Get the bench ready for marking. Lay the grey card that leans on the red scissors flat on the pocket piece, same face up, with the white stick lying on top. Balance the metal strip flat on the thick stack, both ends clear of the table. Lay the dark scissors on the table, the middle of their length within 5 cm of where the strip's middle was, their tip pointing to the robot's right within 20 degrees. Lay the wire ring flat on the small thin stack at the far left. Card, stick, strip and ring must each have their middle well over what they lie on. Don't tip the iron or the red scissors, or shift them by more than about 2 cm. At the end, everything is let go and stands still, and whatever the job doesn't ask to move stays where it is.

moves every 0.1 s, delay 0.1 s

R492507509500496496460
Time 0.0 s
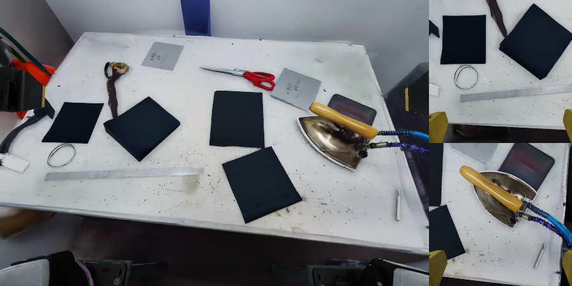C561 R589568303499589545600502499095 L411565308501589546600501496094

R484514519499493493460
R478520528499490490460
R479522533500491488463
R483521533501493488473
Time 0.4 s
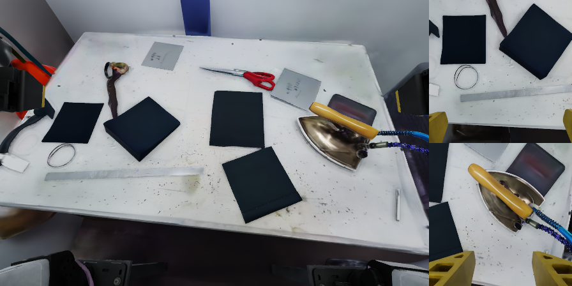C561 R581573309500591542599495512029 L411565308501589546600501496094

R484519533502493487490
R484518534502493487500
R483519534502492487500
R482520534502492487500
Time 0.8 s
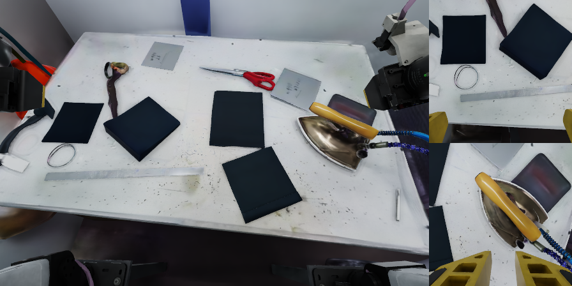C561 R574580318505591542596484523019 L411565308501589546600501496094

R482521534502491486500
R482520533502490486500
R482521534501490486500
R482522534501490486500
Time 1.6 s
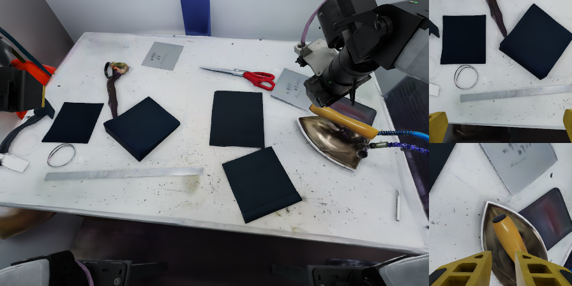C561 R561598336517589541581463545019 L411565308501589546600501496094

R486518534504488486500
R487520534504487486500
R488519532504488487500
R489522531504488486500
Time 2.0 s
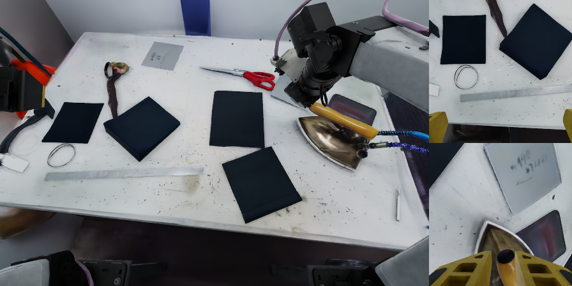C561 R556607345522587544570455555019 L411565308501589546600501496094

R490525531503487486500
R492525528503488487500
R495526524502488487500
R497524520502489488500
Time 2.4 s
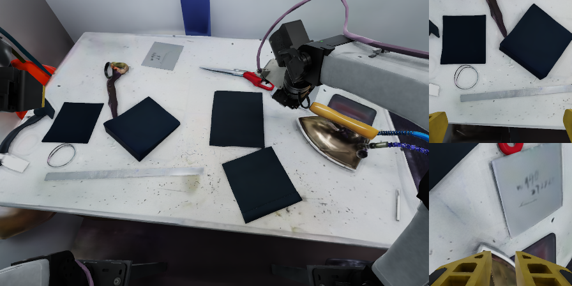C561 R554615351526585547559448562019 L411565308501589546600501496094

R498523517502490489500
R498523513501492490500
R499517509500494492500
R499515507500495493500
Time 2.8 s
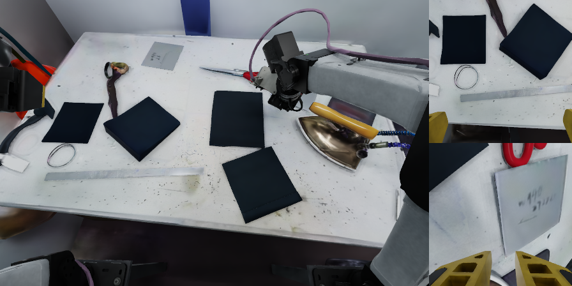C561 R553622356528582550548443567019 L411565308501589546600501496094

R500513506500496493500
R500514505500497493500
R500516503499497494500
R500516502499497494500
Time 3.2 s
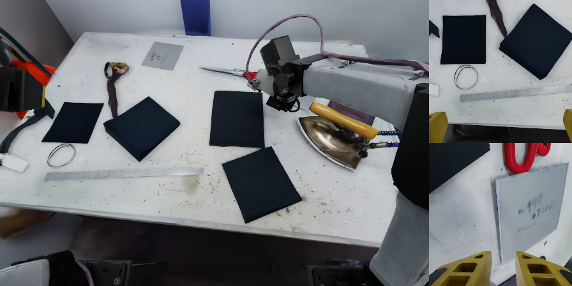C561 R553624359529580552543440568019 L411565308501589546600501496094

R501516502499497494500
R501514502499497495500
R501512501499498495500
R501509500499499496500
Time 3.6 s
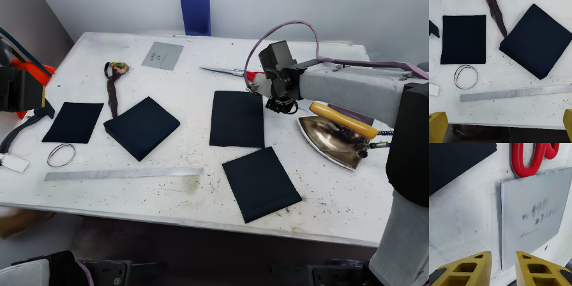C561 R553626359529580553540440569019 L411565308501589546600501496094

R501508500499499497500
R501508499499500497500
R501508499499500497500
R501508498
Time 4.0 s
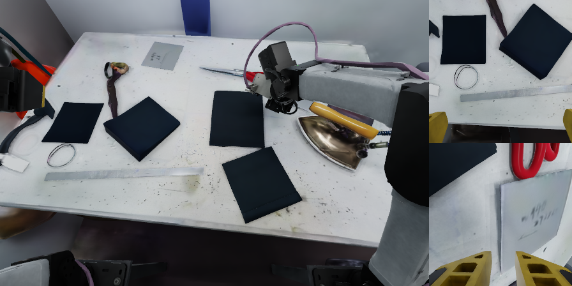C561 R553627360530579553539439569019 L411565308501589546600501496094

R500505498
hold
hold
hold
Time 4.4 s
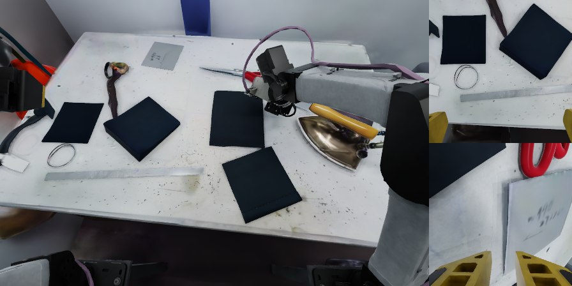C561 R553628359532579552537439570019 L411565308501589546600501496094

hold
R501501502
R502503504500499500500
R503505506
R504506507500498501500
R504506507
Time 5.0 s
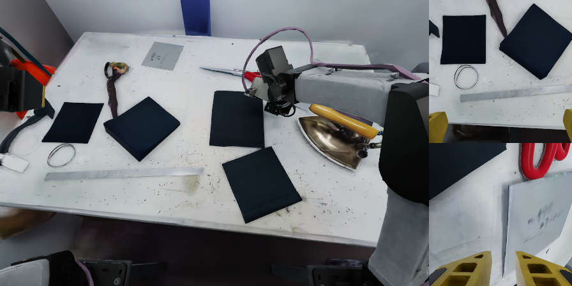C561 R553630360532579553536439570019 L411565308501589546600501496094

R505505508
R505508507
R504510505
R502509504
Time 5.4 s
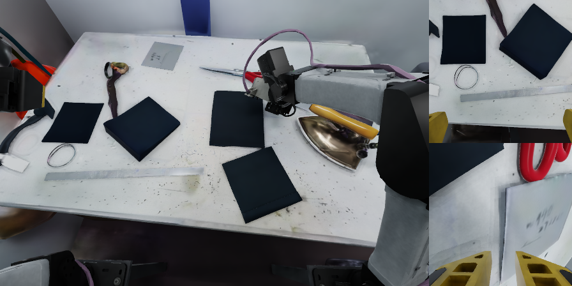C561 R554631362532578554535438570019 L411565308501589546600501496094

R501508503
R501508504
R502510504
R503511503
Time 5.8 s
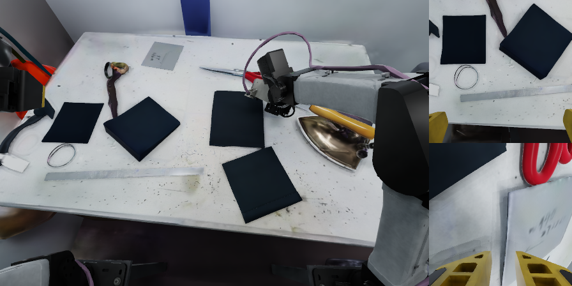C561 R554633362532578554535438570019 L411565308501589546600501496094

R503511504
R503510504
R502511503
R501511502
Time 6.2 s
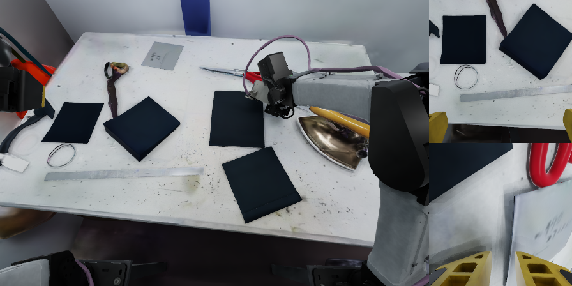C561 R555635363532578554535438570019 L411565308501589546600501496094

R501511501
R501511501
R501514500
R501516498497499502500
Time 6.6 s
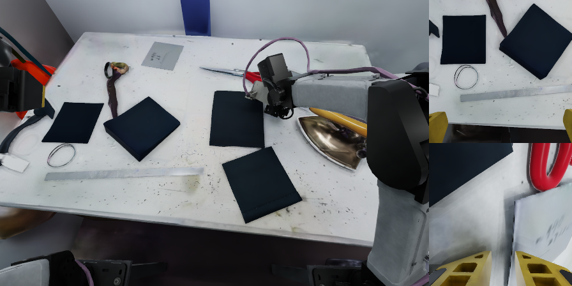C561 R555636364531577555535436569019 L411565308501589546600501496094

R500500500500500500500
R500500500
hold
R503501500
R503504500497500501500
R503507500495500501500
R504508500496499501500
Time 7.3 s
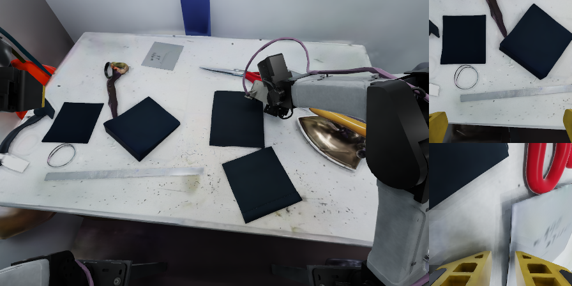C561 R555636365531577556535436568019 L411565308501589546600501496094

R507509500496499501500
R507510499496499502500
R508510501497500502500
R508510502498500501500
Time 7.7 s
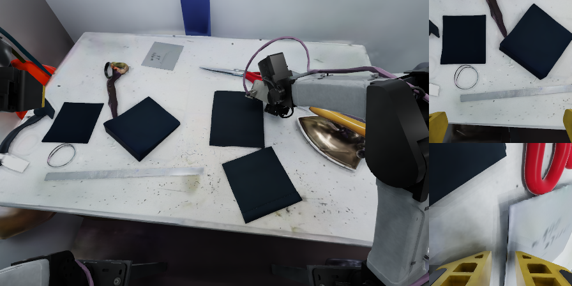C561 R556636366531577556535436569019 L411565308501589546600501496094

R507509502
R506509503499500500500
R505510502
R504510500
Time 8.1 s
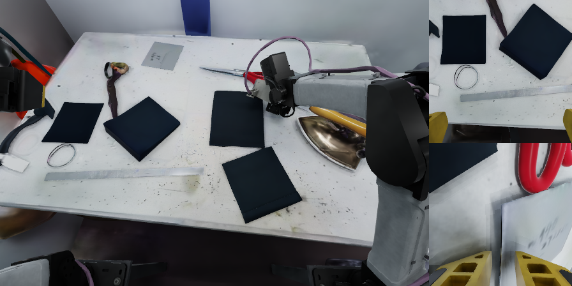C561 R556636367532576557534435568019 L411565308501589546600501496094

R504511499
R503512497
R503513497498500501495
R503513496497500501495
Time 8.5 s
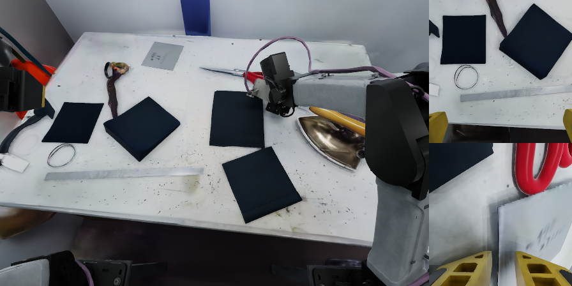C561 R556636367532575557534434567017 L411565308501589546600501496094

R503513496497500501493
R503512496497500501495
R503512496497500501495
R502512495497499501495
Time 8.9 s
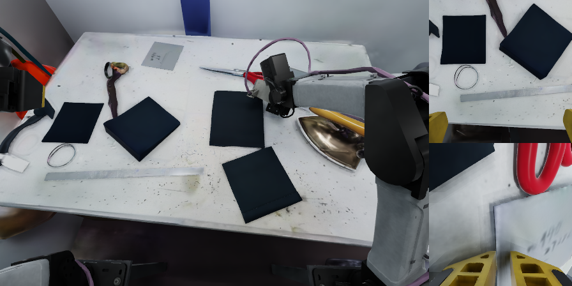C561 R557636367533575558534434566010 L411565308501589546600501496094

R500513495496499501495
R500511495496499501495
R500510495496499501495
R500509495496499501495
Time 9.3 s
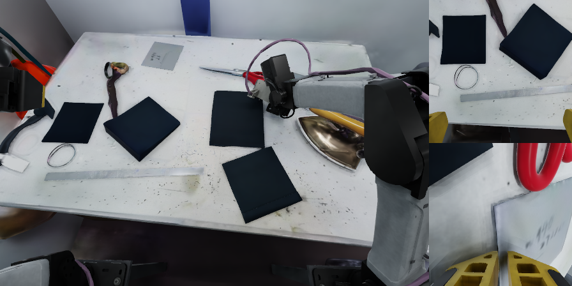C561 R557637367533575558535433566007 L411565308501589546600501496094

R500509495496499501506
R500509495496499501500
R500509495496499501500
R500509495496499501500
R500509495496499501500
R500509495496499501500
R501504497496499501490
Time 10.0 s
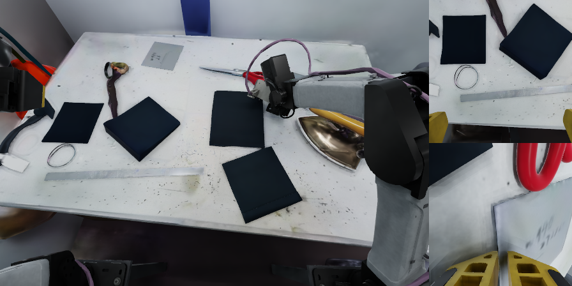C561 R557637367533575558535433566007 L411565308501589546600501496094

R502498499495499502494
R504496499497499500495
R506494499501499498495
R506492498504499496495
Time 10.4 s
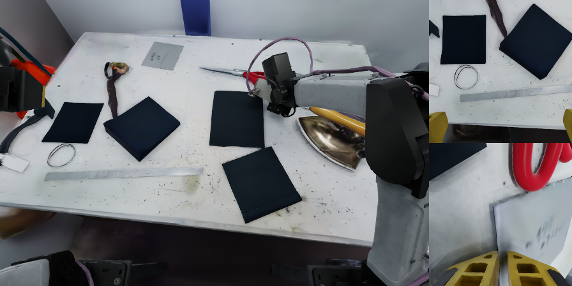C561 R558637368532575558535434566007 L411565308501589546600501496094

R506489497505499495495
R506484498508500493495
R505481499511501492495
R506477500515501490495
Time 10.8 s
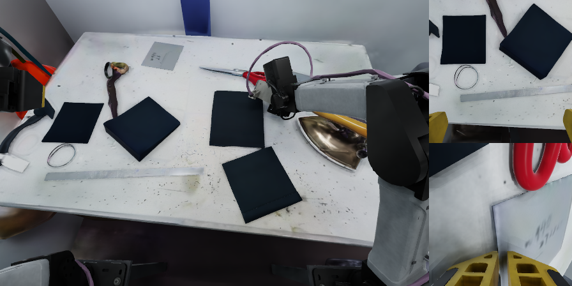C561 R558637368533571563532429563006 L411565308501589546600501496094

R506473501518502488496
R507470502519502487496
R508467504520503487497
R508466505520504488497
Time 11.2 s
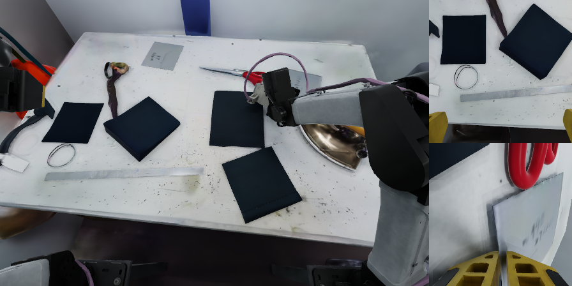C561 R558635368536558573524419553005 L411565308501589546600501496094

R509465506519504489497
R509461507516505492497
R507458509514505495497
R504452510512505498497
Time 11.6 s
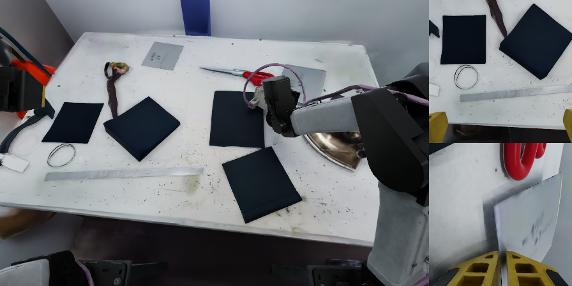C561 R560634367540551576516414549005 L411565308501589546600501496094

R503446510512505499497
R501435509511505501497
R499424508511505502497
R498425509512505502497
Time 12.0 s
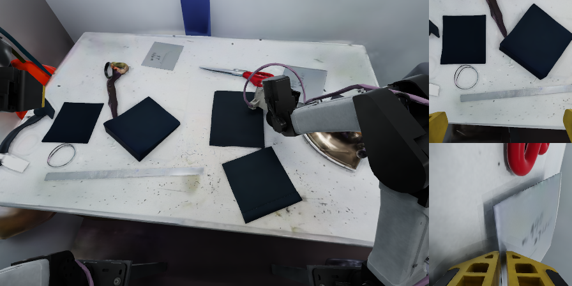C561 R560632366542553574514416552005 L411565308501589546600501496094

R486427506513502503497
R476435501512500503497
R464444496510498503497
R455446495510497504497
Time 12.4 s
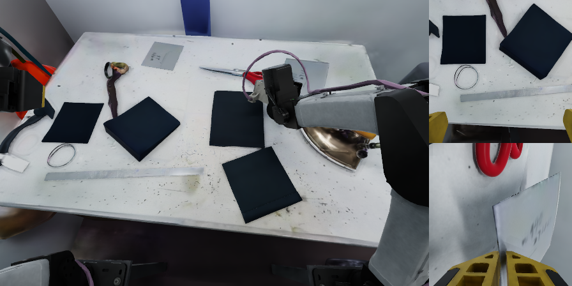C561 R555625365539554575512417554005 L411565308501589546600501496094

R455446496511497505497
R460446490512497505497
R464446485512497506497
R465446481511496506497
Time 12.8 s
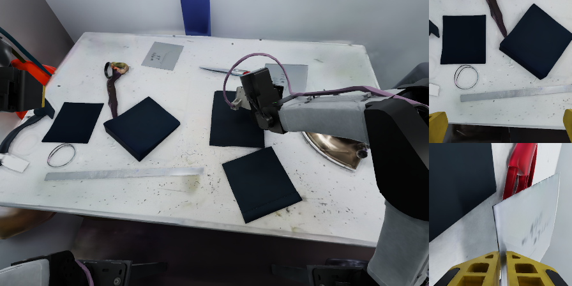C561 R540624361531556577507418557005 L411565308501589546600501496094

R477450486511498506497
R483456480510498506497
R487459473509498506497
R485460466508496506497
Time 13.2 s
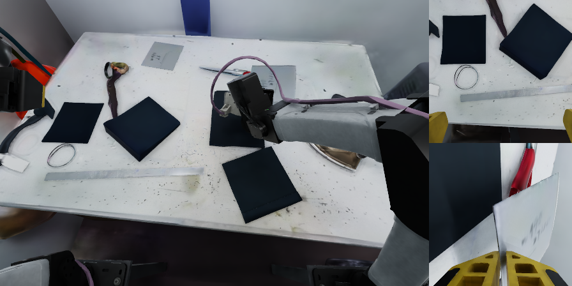C561 R534622352526557578503419559005 L411565308501589546600501496094

R484457477510498507497
R486457476511498508497
R491460472510498508497
R494463463509497507497
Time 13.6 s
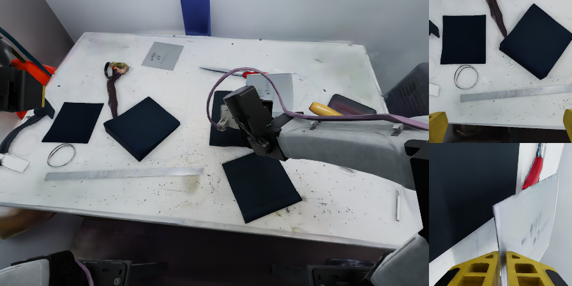C561 R531620341521559578499420560005 L411565308501589546600501496094

R492460476510498508497
R492460476510498509497
R494464473509498509497
R496467463508497508497
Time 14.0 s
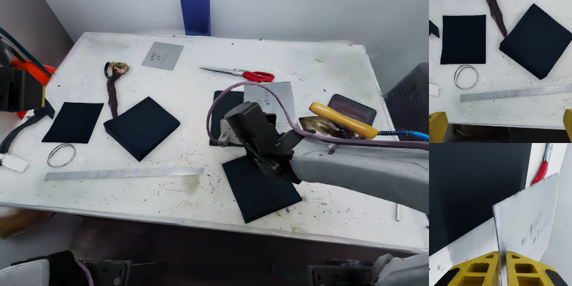C561 R530618330515560579497421561005 L411565308501589546600501496094

R494467474508498508497
R495467474508498508497
R496469471507498508497
R497471462506496508497
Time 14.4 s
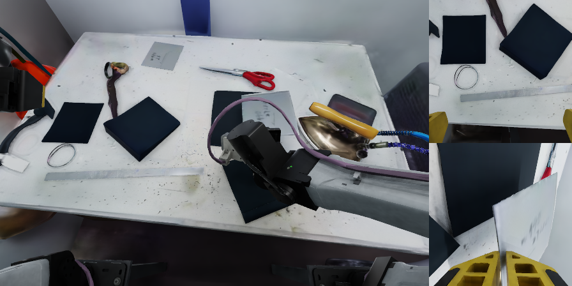C561 R529617321510561579494421561005 L411565308501589546600501496094

R496470473507498508497
R498471474507499508497
R498474470506499508497
R499475461506497507497
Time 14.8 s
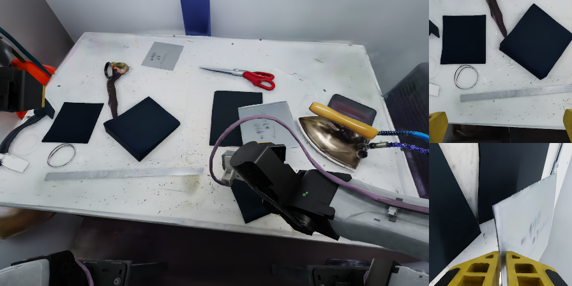C561 R527616308502563578489423563005 L411565308501589546600501496094

R500473473507499507497
R502474475507501507497
R503475476507502507497
R503477473506501507497
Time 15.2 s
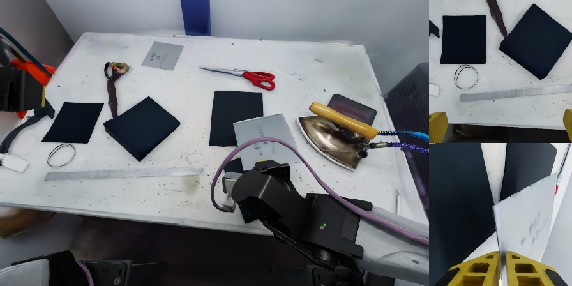C561 R526615296496564576485424563005 L411565308501589546600501496094

R503476477506501507497
R504477488507503507497
R504478491507504507497
R504478493508504507497
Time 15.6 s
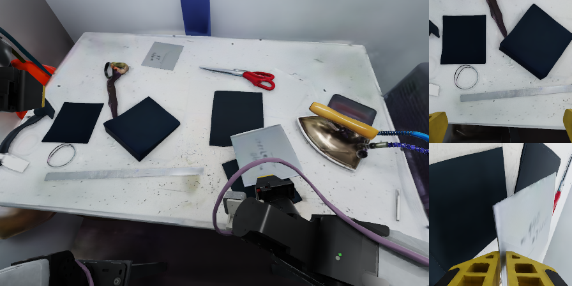C561 R526615289493566575483425564005 L411565308501589546600501496094

R502477493508503508497
R502476494508503508497
R502476496508503508497
R501477496508503508497
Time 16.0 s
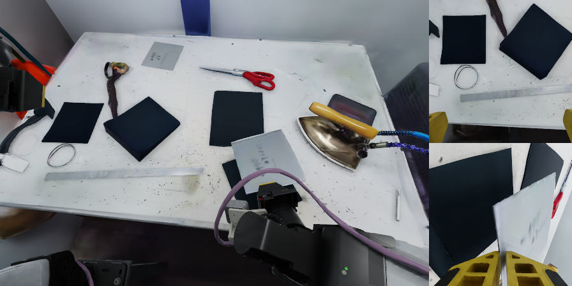C561 R526615285492566575482425564004 L411565308501589546600501496094

R501477497508503508497
R501477497508503508497
R501477500508504508497
R500477503508504509498
